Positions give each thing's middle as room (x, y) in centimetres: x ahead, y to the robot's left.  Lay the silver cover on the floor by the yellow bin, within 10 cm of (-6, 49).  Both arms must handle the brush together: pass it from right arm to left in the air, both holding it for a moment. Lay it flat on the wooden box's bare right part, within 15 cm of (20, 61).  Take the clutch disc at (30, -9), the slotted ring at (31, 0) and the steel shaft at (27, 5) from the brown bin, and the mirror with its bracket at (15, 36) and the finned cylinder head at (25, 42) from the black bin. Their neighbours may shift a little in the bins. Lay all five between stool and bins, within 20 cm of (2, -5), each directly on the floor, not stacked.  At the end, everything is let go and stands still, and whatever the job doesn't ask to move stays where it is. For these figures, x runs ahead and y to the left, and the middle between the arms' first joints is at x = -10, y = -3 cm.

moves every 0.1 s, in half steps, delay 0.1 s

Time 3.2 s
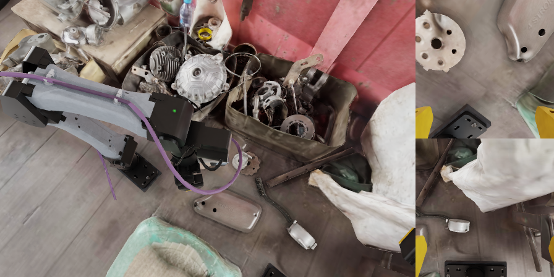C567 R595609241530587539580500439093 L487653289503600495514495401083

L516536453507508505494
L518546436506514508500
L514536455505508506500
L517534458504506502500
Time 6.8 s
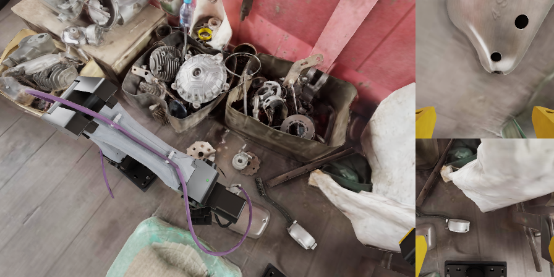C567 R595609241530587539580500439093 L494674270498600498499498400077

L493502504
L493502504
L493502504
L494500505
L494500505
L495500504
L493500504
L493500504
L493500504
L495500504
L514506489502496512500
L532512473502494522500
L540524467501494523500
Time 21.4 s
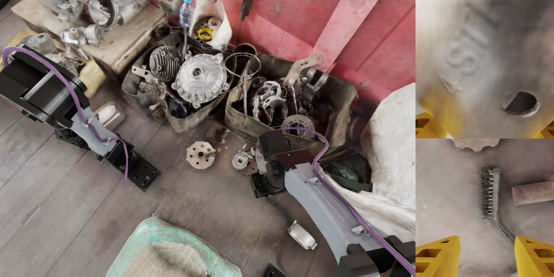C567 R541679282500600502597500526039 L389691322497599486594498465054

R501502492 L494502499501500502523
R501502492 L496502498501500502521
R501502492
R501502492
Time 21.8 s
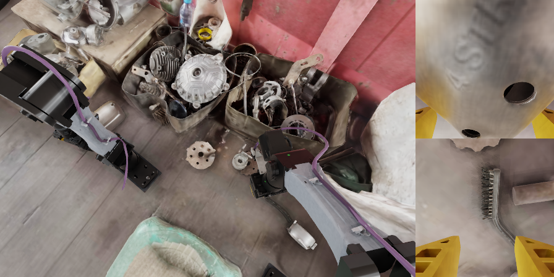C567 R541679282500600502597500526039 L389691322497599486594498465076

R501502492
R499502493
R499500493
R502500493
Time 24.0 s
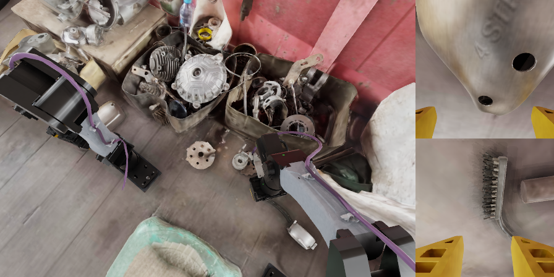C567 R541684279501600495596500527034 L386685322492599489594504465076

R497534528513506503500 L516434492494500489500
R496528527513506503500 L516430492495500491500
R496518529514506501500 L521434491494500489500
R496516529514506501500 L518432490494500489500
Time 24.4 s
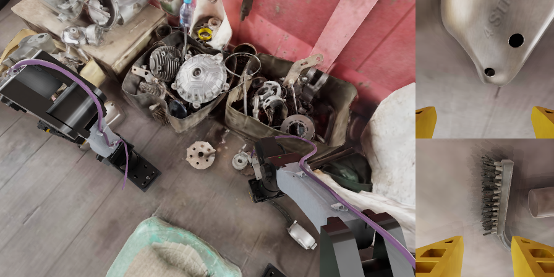C567 R541690279501600495596500527034 L386674322492599489594503465076

R497512528513506503500 L515448493495500491500
R497514525511506501500 L516456492494500489500
R497514525510506502500 L516462492494500489500
R498514523510506502500 L513460494496500493500
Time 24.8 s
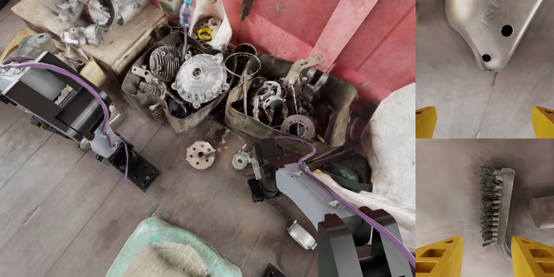C567 R541692280501600496596500527034 L387667322494599488594501465076

R498512523510506502500 L509462495498500494500
R498508523510506502500 L511470494498500494500
R496504524510506502500 L509472495498502494500
R498502523510506502500 L509472498498502494500
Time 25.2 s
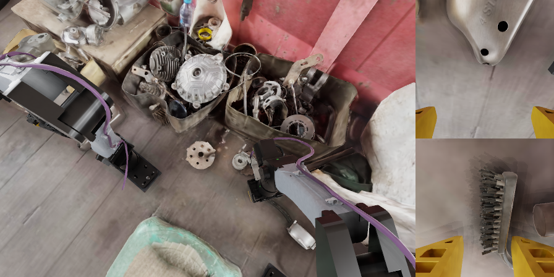C567 R541693280501600496596500527034 L387664322495599488594501465076

R498502523510506502500 L507468499
R498502523510506502500 L504470499
R497502521510506502500 L507474499
R497502521510506502500 L509478498
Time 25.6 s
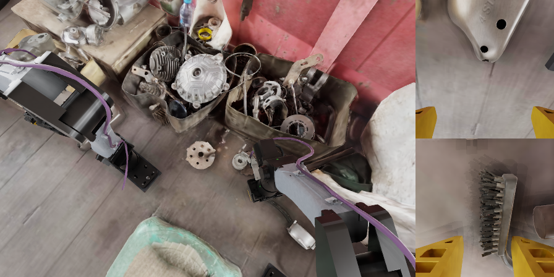C567 R541693280501600496596500527034 L387662322495599488593501464076

R498502520508506501500 L509480498
R498500520508506501500 L507482499
R497500521508506501500 L504484499
R498500520510506502500 L504484499
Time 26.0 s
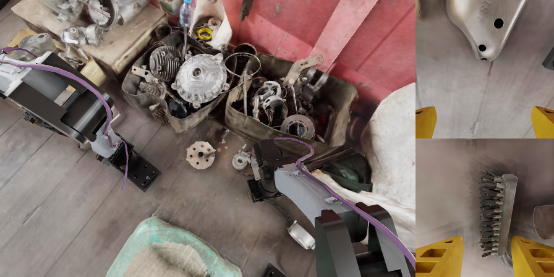C567 R541693280501600496596500527034 L387661322495599487593500464076

R498500520510506502500 L503484500
R497500521510506502500 L503484500
R498498523510506502500 L503484500
R498498523510506502500 L504486499
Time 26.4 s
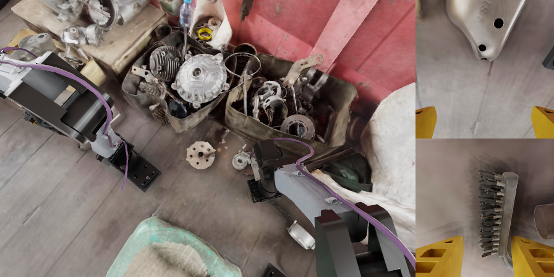C567 R541693279501600496596500526034 L387661322495599487593500464076

R498498523510506502500 L504486499
R496498524510506502500 L504488499
R496498524510504502500 L504492499
R497498521508504501500 L504492499
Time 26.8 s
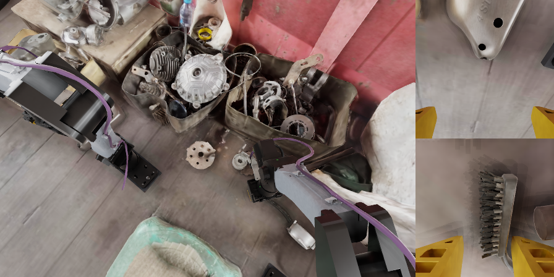C567 R541694280501600497597500526034 L387660322496599487593500464076

R498498520508504501500 L503492500
R498498520508504501500 L503492500
R498498520507504502500 L503492500
R498498517507504502500 L503492500
R498498517507504502500 L503492500
R498498517507504502500 L503494500
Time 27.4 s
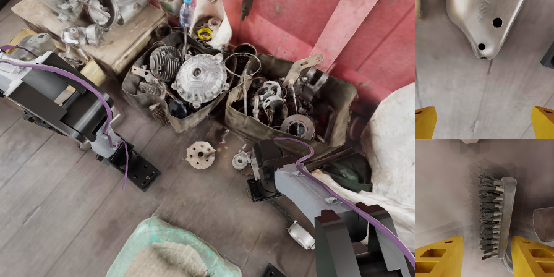C567 R541694280501600497597500526034 L387659322496599487593500464076

R498498517507504502500 L503496500
R497498518507504502500 L503500500
R497498518507504502500
R497498518507504502500
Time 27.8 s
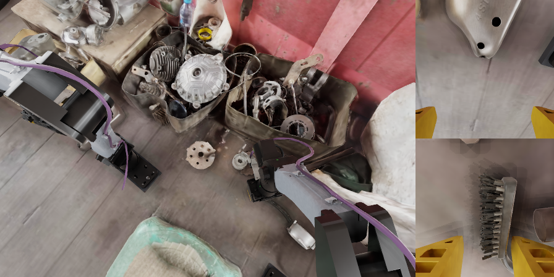C567 R541694280501600497597500526034 L388659322496599487593499464076

R498498517507504502500
R497498518508504501500
R497498515506502501500
R499498514
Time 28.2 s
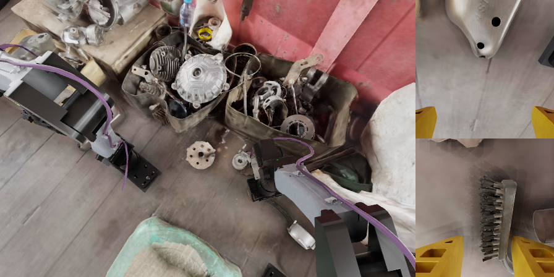C567 R541694281500600498597500525034 L388659321496599487593499464076

R499498514
R499498514
R499498514
R500498513
R499498514
R499498514
R499498514
R499498514
R499498514
R499496514
R499496514
R499496511
R499496511
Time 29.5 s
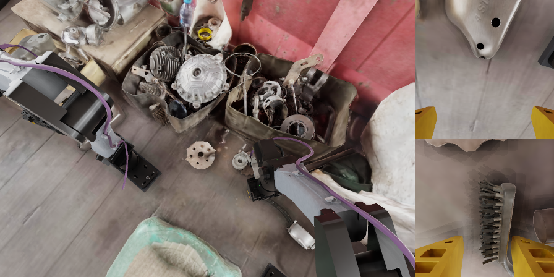C567 R541694281500600498597500525034 L388659322497599487593499464076

R499496508
R499496508
R499496508
R499496508
R499496508
R499496508
R499498508
R501498504
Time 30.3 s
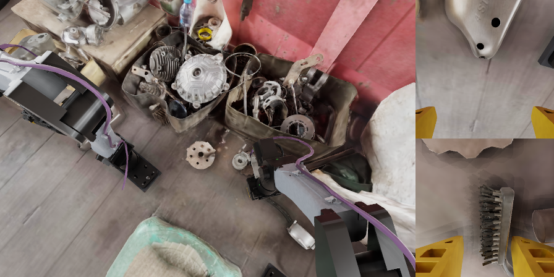C567 R540693282500600500597500525034 L388659322497599487593498464076

hold
hold
hold
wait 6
R500500497500500500466
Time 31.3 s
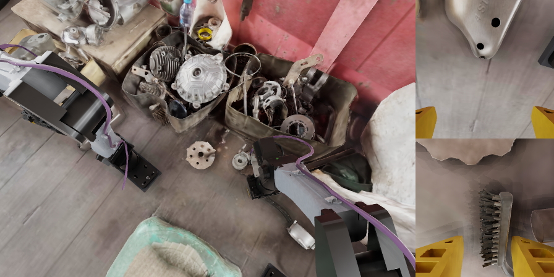C567 R540693283500600500597500525034 L388659322497599487593498464076

R500500497500500500466
R500500497500500500483
R500500497500500500483
R500500497500500500483
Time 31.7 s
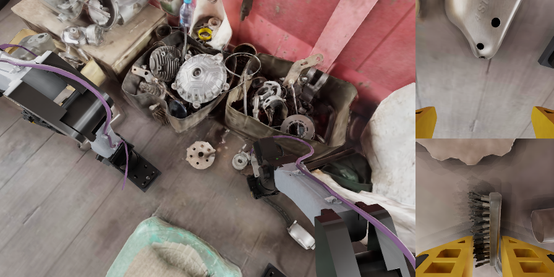C567 R540693283500600500597500525017 L388659322497599487593498464076

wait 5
R494494502 L524490519506502498500
R488488505 L546480537513506494500
R482482510 L566470552520508489500
R485482510 L556472537516504492500
R476478515 L559468537518500490500
R473478514 L567470541520500489500
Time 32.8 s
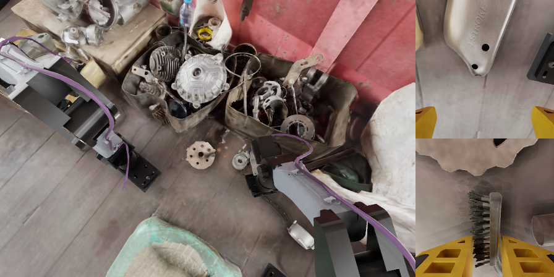C567 R539692285499600502597500524017 L395656329500600495591498458076

R467476517 L579464552523504487500
R475484507493500498490 L562470537518500490500
R483470498490504498490 L560470536517498489500
R491454492489508496490 L567470538518498488500
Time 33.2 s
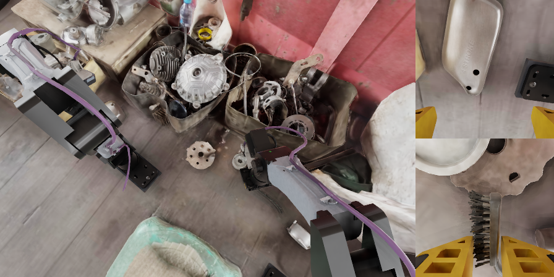C567 R534688289499600505597500524017 L403653336504600504588499453076

R489434496489512496490 L579464549521502485500
R491444495492508496490 L559470534518498488500
R492446491493516498490 L563470529518498488500
R496446485492524499490 L573472526518500488500
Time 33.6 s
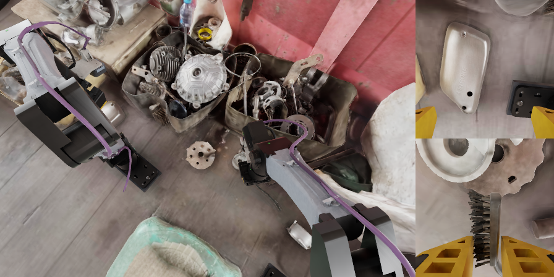C567 R533683291499600503598500520017 L411649342508599511586498449076

R495436491494530499490 L589468533521504485500
R493442495497522500490 L567474522517500486500
R495448494499526498490 L569478511516498485494
R497452490499528498490 L576480508516500485494
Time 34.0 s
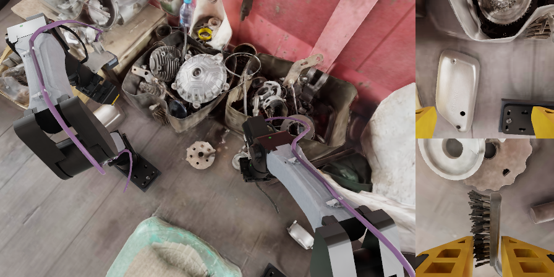C567 R533678291500600500600500506017 L422646347514597519583499444074

R496448493499534498490 L596476507519504485500
R495452494500526500490 L571486501513500487500
R495452497501528502490 L569496493510496487494
R495454494501530502490 L571502486509498485494
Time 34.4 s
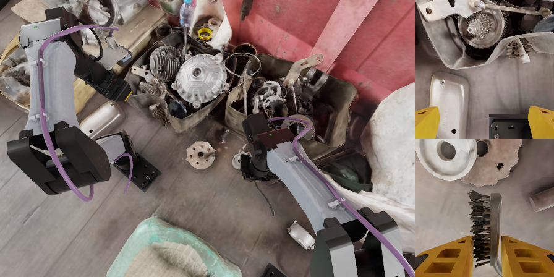C567 R532676291501600499600499493017 L434642348519595525579500438070

R495452497501534502490 L590500480511502485500
R495454497503526500490 L562498490512498490500
R496454498503528500490 L558500489512494490493
R496454495502530499490 L560502487511492491493
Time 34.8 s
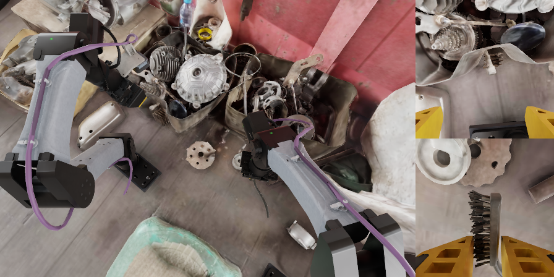C567 R532674291501600499597499478017 L447641342526593525574497433062

R495452497500534500490 L573502482514498491500
R495452497501538502490 L573500482515494490494
R495454494500542500490 L568502485515488490494
R496458493500538500490 L557502494514484491500
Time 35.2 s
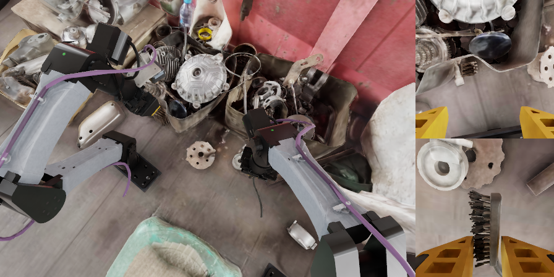C567 R532672292501600500593499463017 L458642335531592524566497425055

R496456493500540500490 L557500494516482492495
R495456494500540500490 L562500493518480488495
R495458494500538500490 L560498495518482488500
R496458493500538500490 L560496492520478484500
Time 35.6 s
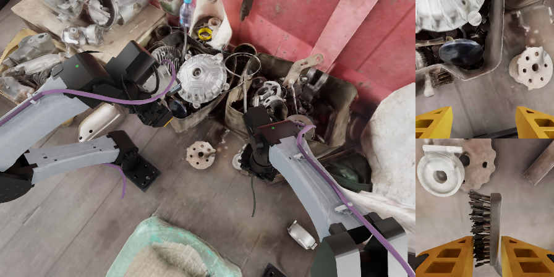C567 R532669293501600500583499444017 L470643326534591523560498420049

R496460493500538500490 L564496486520478481500
R498460491500538500490 L570500479519480482500
R496460493500538500490 L568502475518478480494
R498460491500538500490 L568502473518476478494
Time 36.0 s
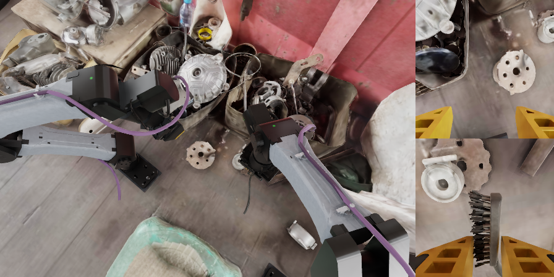C567 R532668294501600500571499430017 L478644318536590526558501418046

R498460491500540500490 L570500466517478473500
R497462490500528500490 L553496485512476474500
R497462490500528500490 L552496481512476474500
R498460491500530500490 L551496468512478474500
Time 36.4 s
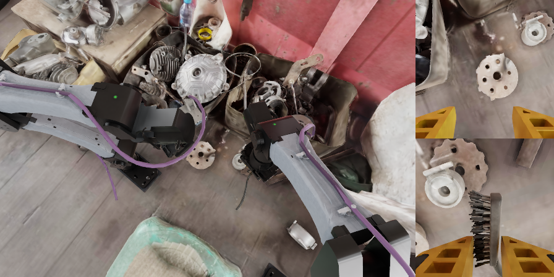C567 R532667294501600499559499419017 L484646311537588531559504419043

R498458491500534500490 L559498446513486471500
R498462491500526500490 L550492467510484471500
R497462490500528500490 L553486467507482468500
R498462488498530501490 L558480457508484465500
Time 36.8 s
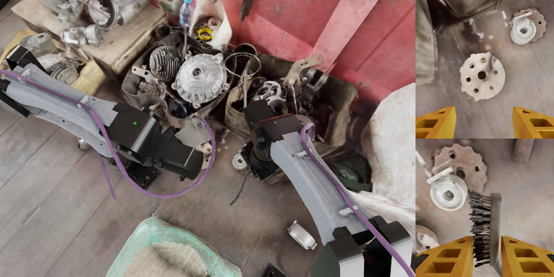C567 R531665295501600500547499412017 L489649302538586535559507419043

R498460491500536500490 L565484437509488467500
R498462488500526500490 L556482454506488469500
R498466488497524500490 L554480456505486468500
R500466487497522500490 L556480449506488467500
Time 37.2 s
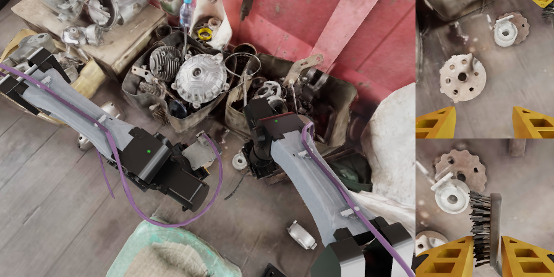C567 R531664295501600500534499406017 L494651293541583537559507419043

R498466488497522500490 L560484435507492468500
R500470487497516500490 L552486453504490471500
R499472486497514500490 L548482463503490469500
R499472486497512500490 L544480469503490472500
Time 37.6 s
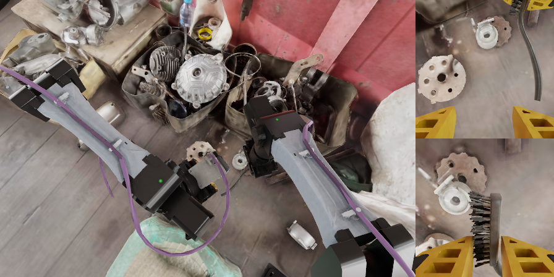C567 R531663296501600500525500403017 L499652284544580540559507420043

R500472487497510500490 L542482466504492473500
R500472487497508500490 L539484468504494476500
R500474487 L532482482504494476500
R499474486 L530482486504494476500
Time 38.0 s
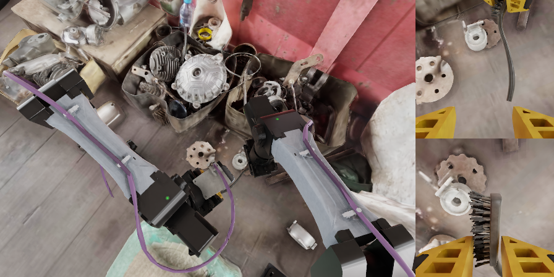C567 R531662296501600500521500402017 L502652279546579541559507420043

R499474486497504500490 L528482487504494476500
R499474486 L529482484503496479500
R500474487 L529482484503496479500
R500474487 L527482486503496479500
